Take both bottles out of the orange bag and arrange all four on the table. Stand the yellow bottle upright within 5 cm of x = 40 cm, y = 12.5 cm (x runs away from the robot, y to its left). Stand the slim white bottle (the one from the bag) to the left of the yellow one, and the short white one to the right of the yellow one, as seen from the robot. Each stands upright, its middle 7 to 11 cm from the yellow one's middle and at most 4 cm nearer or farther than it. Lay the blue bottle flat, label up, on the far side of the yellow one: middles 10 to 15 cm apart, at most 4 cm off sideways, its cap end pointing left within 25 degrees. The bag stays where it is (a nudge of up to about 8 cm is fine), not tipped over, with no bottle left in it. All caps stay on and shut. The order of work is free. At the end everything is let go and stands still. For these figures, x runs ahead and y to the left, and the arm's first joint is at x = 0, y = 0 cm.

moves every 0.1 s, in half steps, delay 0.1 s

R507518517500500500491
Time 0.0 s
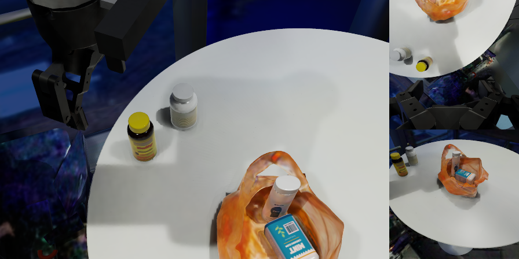C556 R476598327499600501462501407085

R515536533500500500491
R527568563500498500492
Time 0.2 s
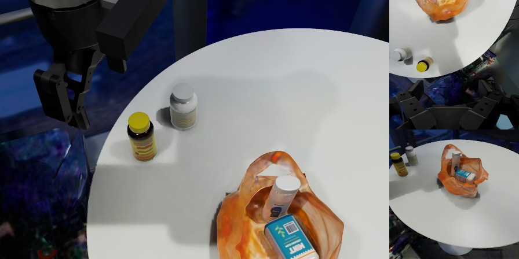C556 R477601329499600501462501407076

R534588582
R540606597
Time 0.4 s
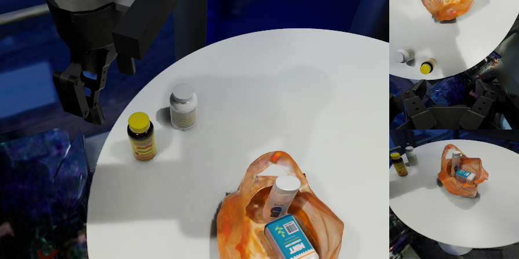C556 R480608336500600501463501407076

R539608598
R539610598498498501500
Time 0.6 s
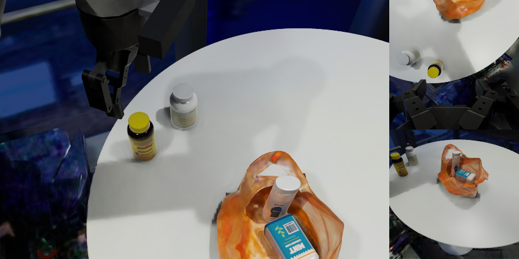C556 R484617345500600501463501407076

R539610598
R539610598
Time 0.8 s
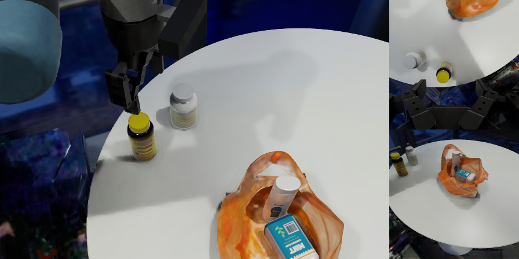C556 R488626353500600500464500407076

R539610598500498500500
R535604591
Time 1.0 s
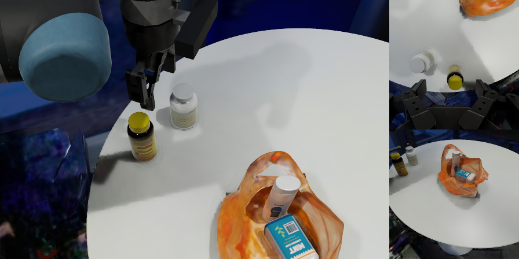C556 R492635362500600500464501407076

R533598585
R526580568
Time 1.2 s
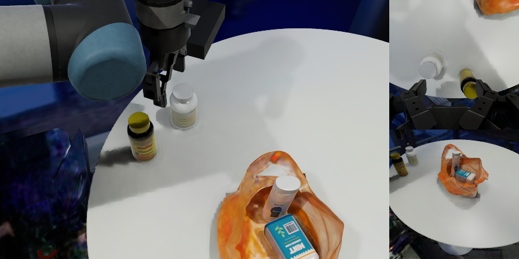C556 R495644370501600501465501406076

R522568557499498503500
R513546539
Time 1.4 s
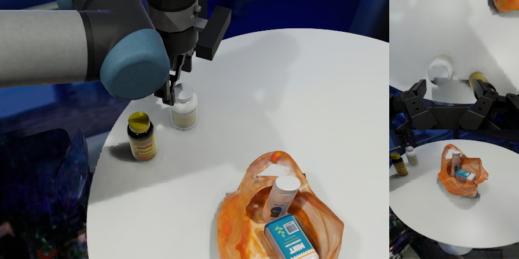C556 R498650375500600501465501406076

R510536529
R504518514
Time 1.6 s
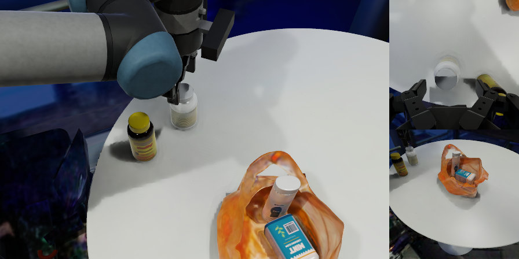C556 R499653378500600500465500406076

R500510507
hold
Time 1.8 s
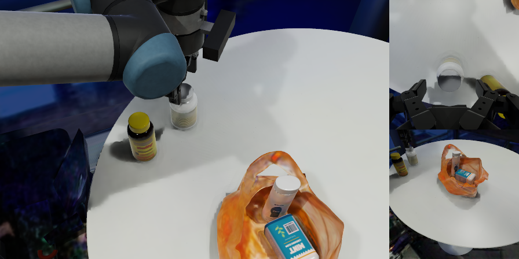C556 R499654379500600500465500406076

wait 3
R498510501
R498518501
R498524504
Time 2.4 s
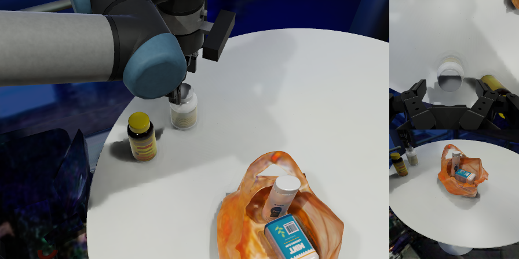C556 R499655379500600500466500406076

R498526504
R497526502
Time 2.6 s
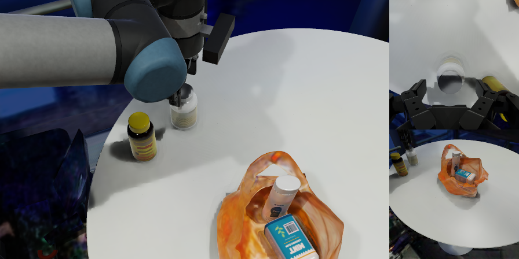C556 R499657380500600500466500406076

R498526501
R497526502
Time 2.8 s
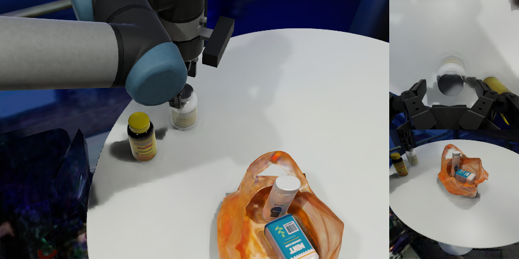C556 R499659380500600500466500406076

R497522502
R496522500
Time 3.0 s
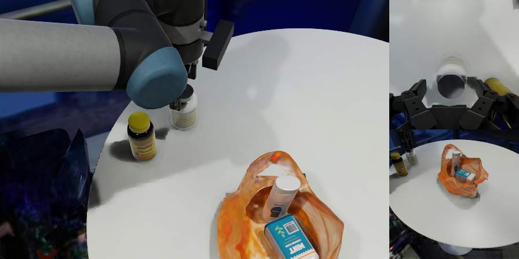C556 R499661380500600500466500406076

R497522499
R497526499
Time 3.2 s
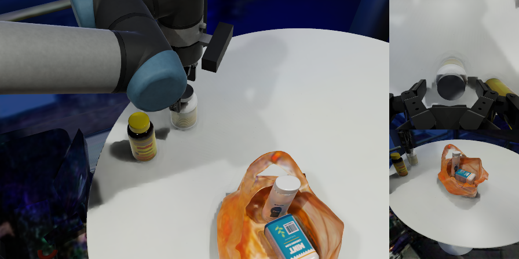C556 R499662380500600500466500406076

R497526499
R497526499
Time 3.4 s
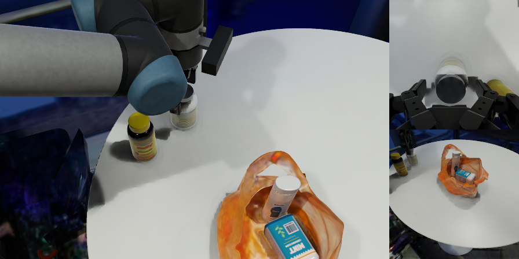C556 R499664380500600500466500406076

R500526500
R500526500
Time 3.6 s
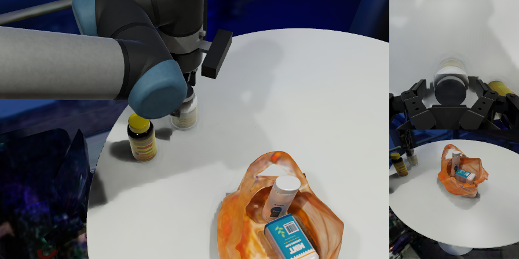C556 R499666380500600500466500406076

R497526499
R497518499
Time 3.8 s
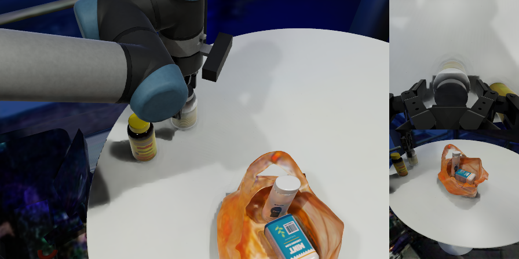C556 R499668380500600500466500406076

R497510499
R497504499
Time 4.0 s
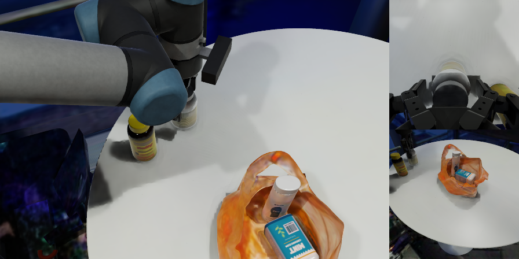C556 R499669380500600500466500406076

R497504499
hold
hold
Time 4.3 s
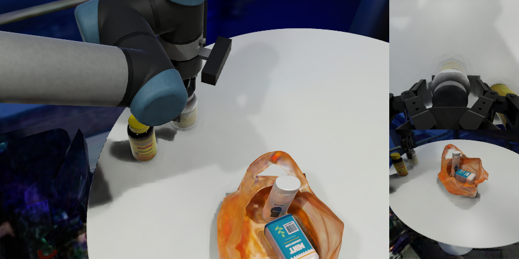C556 R499670380500600500466500406076

hold
hold
R500500500497500499460
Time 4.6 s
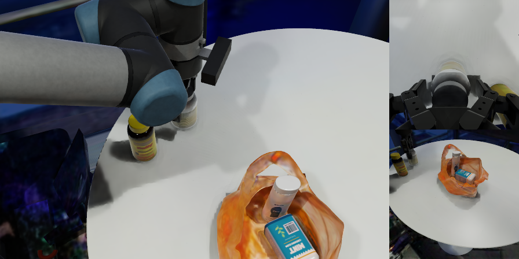C556 R499670380500600500466500406076

R500498500497500499460
R500498500498500501460
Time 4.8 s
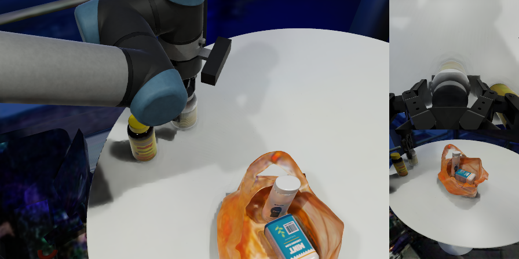C556 R498670380500600499466499406059

R502498499500500500460
R502498499500500500460
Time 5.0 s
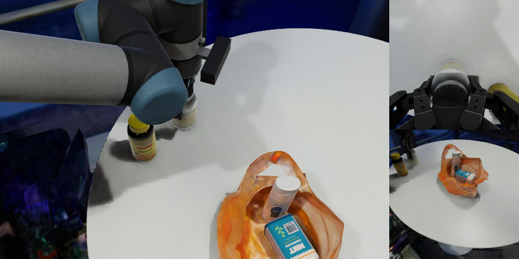C556 R498670380499600500466499406053

R502498499499500498460
R500498500500500500460
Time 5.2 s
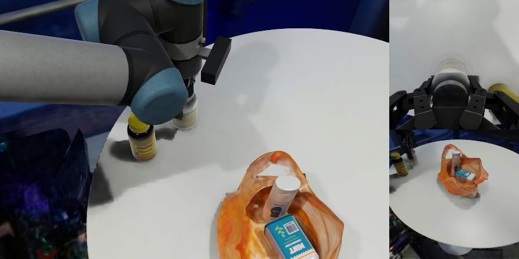C556 R498670380500600499466499406053

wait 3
R501474497
R501450495
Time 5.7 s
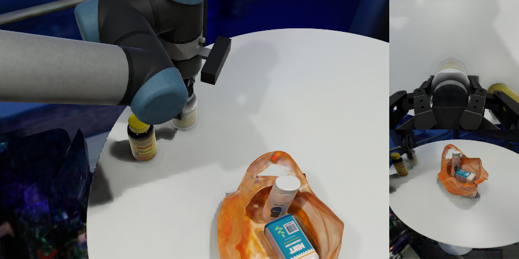C556 R498669380500600499466499406052

R505434460
R509438428
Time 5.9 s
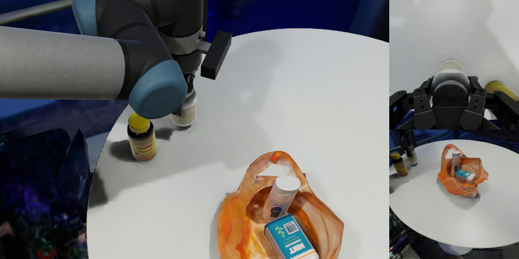C556 R498663378500600499466499406052

R502462385
R497484368
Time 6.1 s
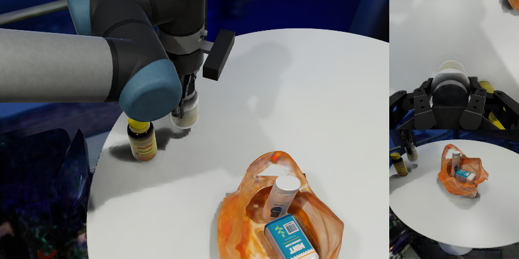C556 R499658369500600499466499406052

R471500359
R454500367
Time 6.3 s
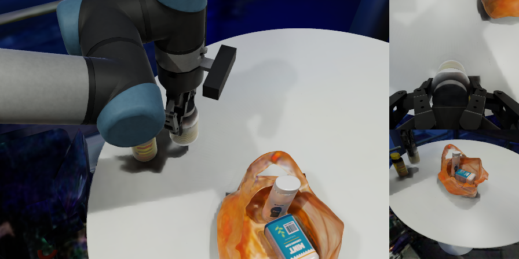C556 R498658356500600499466499406052

R441514391
R445526410
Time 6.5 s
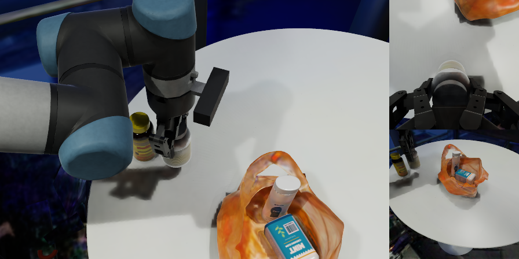C556 R493658345500600499466500406052

R461538446
R476538468
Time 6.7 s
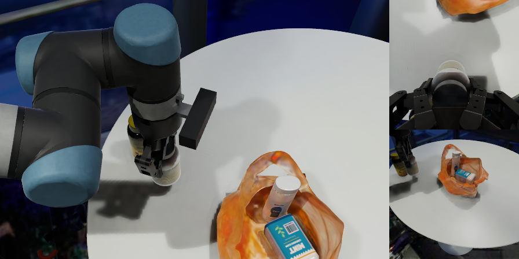C556 R488662339500600499466500406052

R492536491
R497534495
